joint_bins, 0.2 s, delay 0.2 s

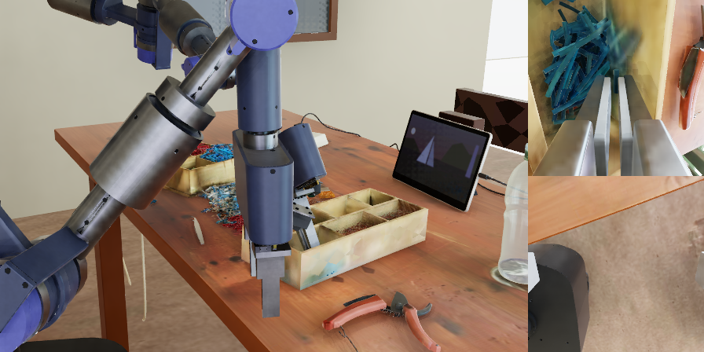R joints 119 -68 -67 -105 13 139 -4, 425 -480 111, 3 1 -100, -2 -100 -1, 90. L joints 13 109 14 -36 -81 40 -108, 537 -249 56, 27 -48 -83, 41 -72 55, 4. Camera 312 -1129 452, 16 94 -30, 99 -17 1

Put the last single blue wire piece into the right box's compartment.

128 128 128 128 128 128 128 254 128 128 128 128 129 128 127 6
